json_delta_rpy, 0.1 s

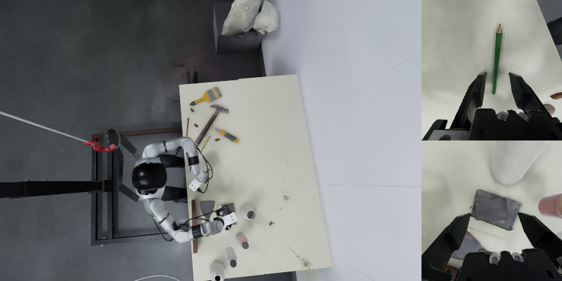R 368 -246 67, 46 15 -87, 31 -95 0, 81. L 242 -14 22, -3 1 -100, -68 73 3, 39. Camera 283 -45 1360, 3 18 -98, 99 -11 1

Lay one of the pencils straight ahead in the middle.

{"right": {"grip": 1.00}, "left": {"position": {"x": -0.2, "y": -0.1, "z": -3.4}, "grip": 0.46}}
